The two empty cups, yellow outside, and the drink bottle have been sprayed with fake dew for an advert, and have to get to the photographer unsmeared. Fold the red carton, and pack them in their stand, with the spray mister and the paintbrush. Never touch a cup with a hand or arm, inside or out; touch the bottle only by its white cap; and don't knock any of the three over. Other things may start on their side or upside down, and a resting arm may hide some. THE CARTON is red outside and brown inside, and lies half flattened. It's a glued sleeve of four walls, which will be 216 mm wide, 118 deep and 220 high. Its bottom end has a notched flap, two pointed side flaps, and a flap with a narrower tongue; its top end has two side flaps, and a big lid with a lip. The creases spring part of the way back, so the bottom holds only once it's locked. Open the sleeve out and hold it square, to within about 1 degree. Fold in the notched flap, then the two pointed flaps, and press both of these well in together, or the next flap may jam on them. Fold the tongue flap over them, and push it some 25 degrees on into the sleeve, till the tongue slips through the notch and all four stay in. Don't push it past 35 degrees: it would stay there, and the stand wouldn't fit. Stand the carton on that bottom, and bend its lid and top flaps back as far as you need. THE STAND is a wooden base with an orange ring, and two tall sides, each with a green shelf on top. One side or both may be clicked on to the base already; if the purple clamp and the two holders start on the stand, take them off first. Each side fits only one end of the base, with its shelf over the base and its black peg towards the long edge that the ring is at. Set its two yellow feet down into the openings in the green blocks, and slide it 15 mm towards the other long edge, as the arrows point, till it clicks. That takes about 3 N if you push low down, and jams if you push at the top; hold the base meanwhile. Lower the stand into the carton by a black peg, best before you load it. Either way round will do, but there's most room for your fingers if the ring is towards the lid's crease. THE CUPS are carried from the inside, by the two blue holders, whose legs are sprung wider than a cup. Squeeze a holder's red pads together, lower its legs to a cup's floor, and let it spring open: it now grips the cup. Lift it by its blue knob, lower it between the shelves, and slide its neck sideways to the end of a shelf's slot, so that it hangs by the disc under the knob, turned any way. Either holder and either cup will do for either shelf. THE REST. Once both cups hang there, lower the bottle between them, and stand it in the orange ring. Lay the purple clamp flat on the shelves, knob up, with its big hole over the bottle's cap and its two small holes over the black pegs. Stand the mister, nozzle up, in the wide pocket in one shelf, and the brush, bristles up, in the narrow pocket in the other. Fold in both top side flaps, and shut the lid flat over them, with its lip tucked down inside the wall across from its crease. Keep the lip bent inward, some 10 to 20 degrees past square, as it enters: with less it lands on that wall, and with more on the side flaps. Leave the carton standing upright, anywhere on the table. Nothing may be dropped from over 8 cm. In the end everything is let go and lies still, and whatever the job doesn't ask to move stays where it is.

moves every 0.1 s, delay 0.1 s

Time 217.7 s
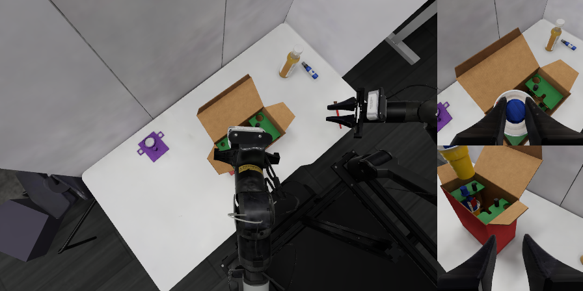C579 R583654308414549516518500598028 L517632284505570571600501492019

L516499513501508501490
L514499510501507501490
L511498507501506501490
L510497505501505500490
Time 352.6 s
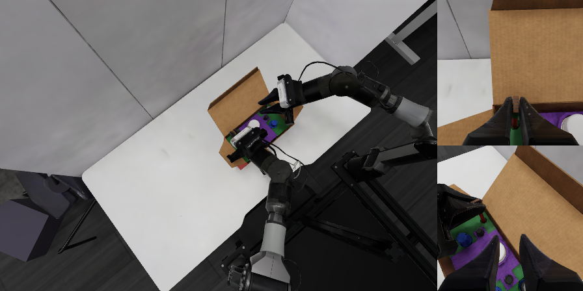C579 R533657313423563493491499600022 L513673298451558565579500561007

L499511500
L499510500
L499510499
L499509499
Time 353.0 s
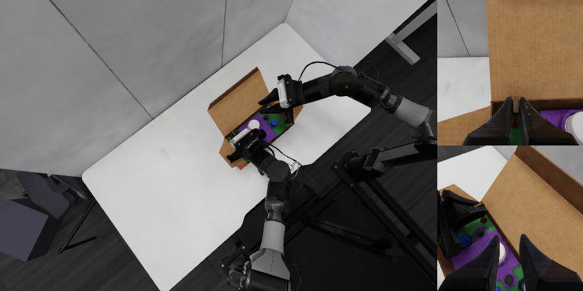C579 R533657313423563493491499600022 L513676298451558565580499561007

L499509499
L499506499
L500504499
L500502499
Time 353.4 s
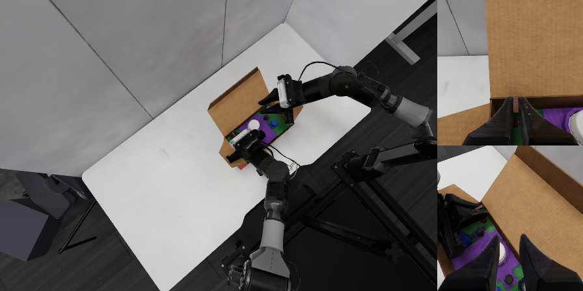C579 R533657313423563493491499600022 L513678298451558565580499561007

L500502499
L500502499
L500502499
L500502499499500500514
L500501499499500500508
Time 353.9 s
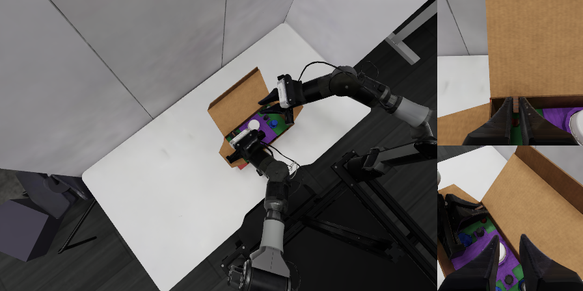C579 R533657313423563493491499600022 L513678298451558565579499561009

hold
hold
hold
hold
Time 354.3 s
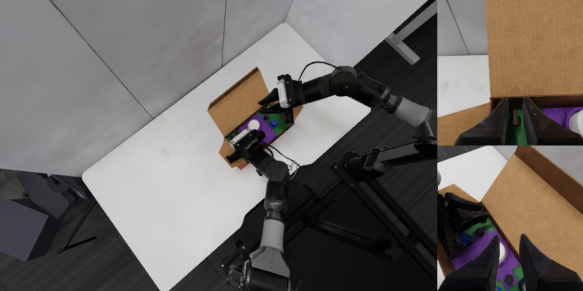C579 R533657313423563493491499600022 L513679298451558565579499561016

hold
hold
hold
hold
hold
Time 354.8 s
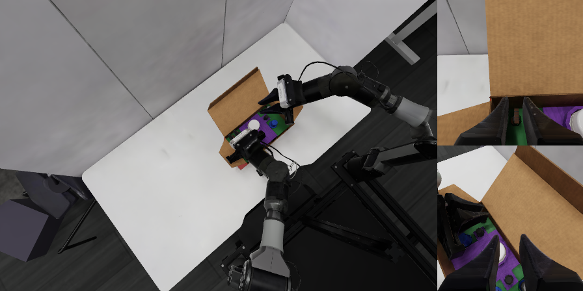C579 R533657313423563493491499600022 L513679298451558565580499561016

R506502504500501499500 L500495500
R512503509500503498500 L501491499
R523506515500505497500 L503483496501499500500
R532507519500507496500 L504476493
R532506517500506496500 L503474492
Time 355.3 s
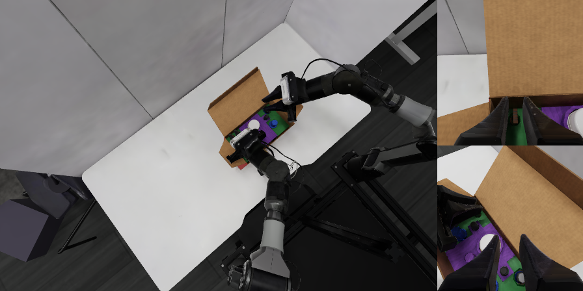C579 R538659317424565496495500600022 L513677298451559565580500560016

R534506518501506495500 L504474491
R535507518501507495500 L504475490
R537508519501507495500 L505476490
R538508519501508496500 L500479487500501499500
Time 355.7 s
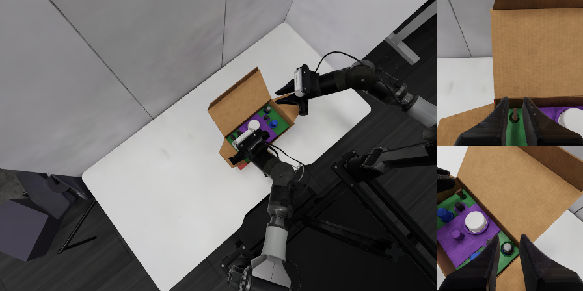C579 R549661324427569503505500600022 L515670295451558565579499561016

R539509519501508496500 L495483484498502499500
R534507516501506497500 L492486484497502499500
R530510513501505496500 L484493477495504498500
R527513510501505496500 L475497470493506498500
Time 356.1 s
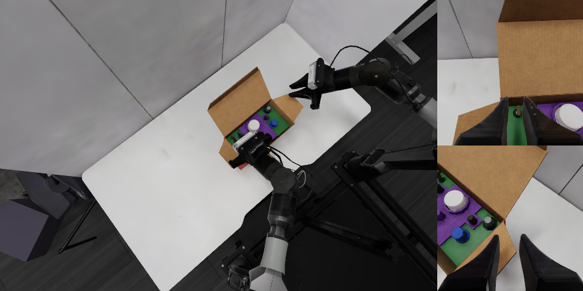C579 R561664331431571511515499599022 L514665291454560565581499558016

R521513506501504497500 L477499473494506498500
R516517503500504497478 L480501473495508498500
R513521502500504498478 L480504471495509498500
R509516502501503499492 L486503478497508498500
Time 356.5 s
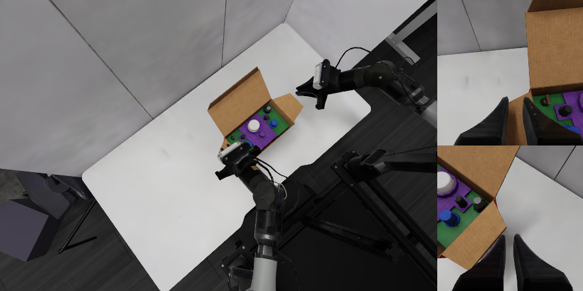C579 R568669332434574513519500598008 L506665283458566562584502555016

R505518500501502499500 L489508481498507498500
R502520498500502499500 L492514483498507498500
R499524495 L496521485497508497485
R497525493500502500500 L498525488497508497485
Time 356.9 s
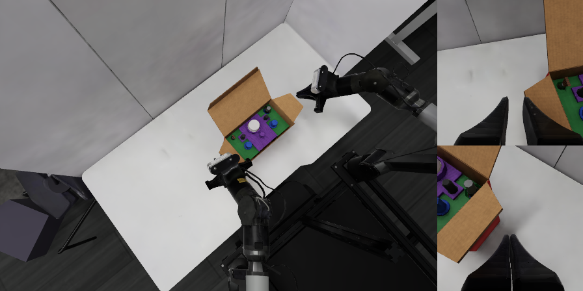C579 R571676332437576515523500597000 L501669275464570562588502548016

R495523492 L501526493498507497500
R494522492500501500500 L503526496499506497500
R495516494 L505525499499506497500
R495512495 L506524502499505497500
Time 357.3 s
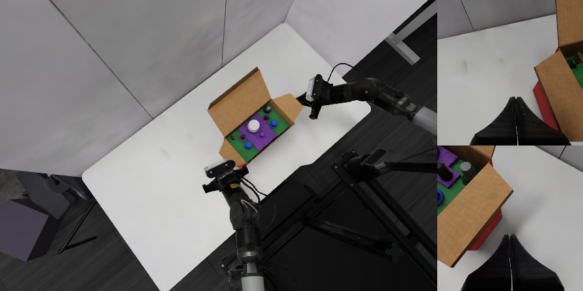C579 R571685329438577516525500597000 L500679271472575561591502540000

R496508498 L507524504499505498500
R497505499 L507524505499504498500
R497503499 L506519505499503498500
R497502499 L505513504
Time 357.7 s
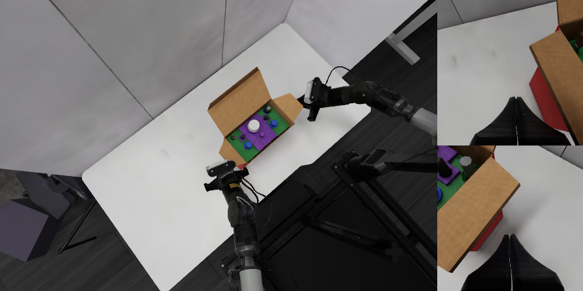C579 R570687328438577516525500597000 L502687272477576560593500536000

R496498498 L504502504
R494494496 L504495504
R491483494 L506482506
R489473493 L508472507
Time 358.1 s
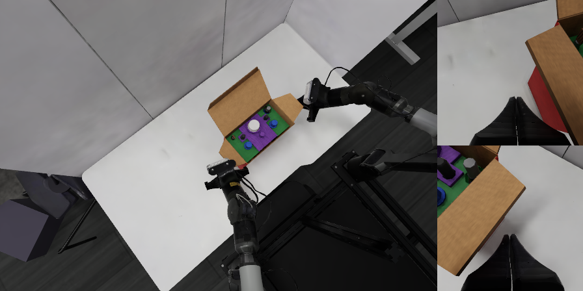C579 R570687328438577516525500597000 L503688273478577560594500535000

R487466489 L513466509
R487463486 L516464510
R483466482500501500500 L521467514
R480470480 L525473517
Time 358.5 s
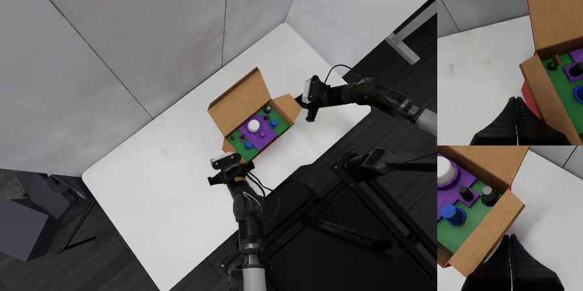C579 R564677325438577516525500597000 L507677277478576561594499535000

R477480479 L528484520
R478489480 L526492520
R482496484 L520497516
R484501488 L516502513
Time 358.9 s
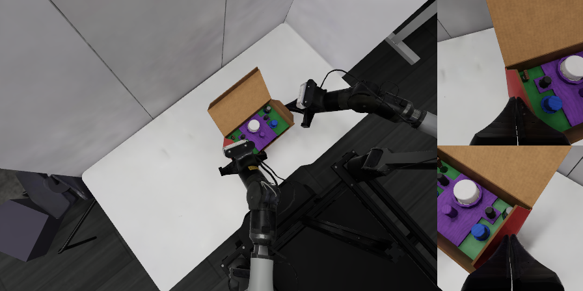C579 R558671319438577516525500597000 L514672283478577560594499534000

R485503491 L514504511
R486504492 L514505511
R487504493 L513505510
R489504494 L512504509
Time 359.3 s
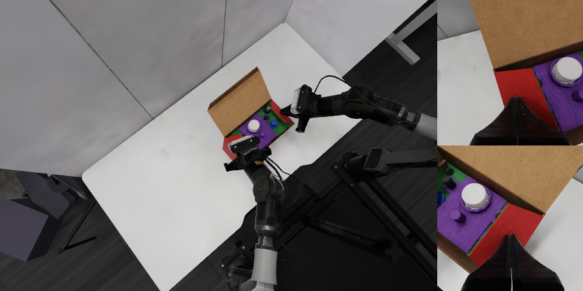C579 R554672315439577517526500597000 L518673286477577559593500536000

R492504495 L511502508
R493506496499500501500 L510503507
R494508496 L510505507
R494510495 L510507507
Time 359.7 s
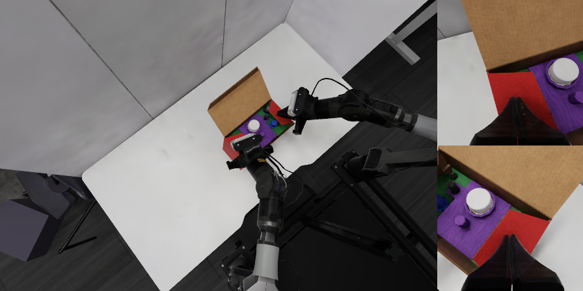C579 R552673314438577517526500597000 L520674287477577559593501536000

R495509495 L510506506
R496507496 L509504505
R497506497 L508503504
R498505498 L506503503
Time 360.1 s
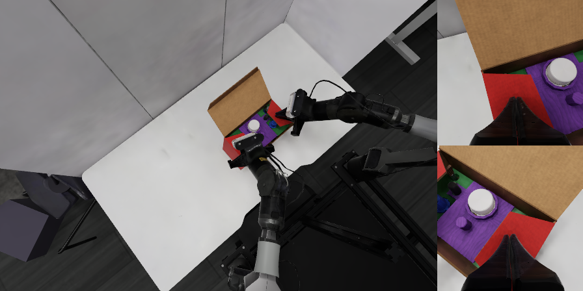C579 R551674313437576517526501597000 L521675288477577560593500536000

R498505498 L506503503
R499504499 L506503503
R500503499 L504502502
L502501501
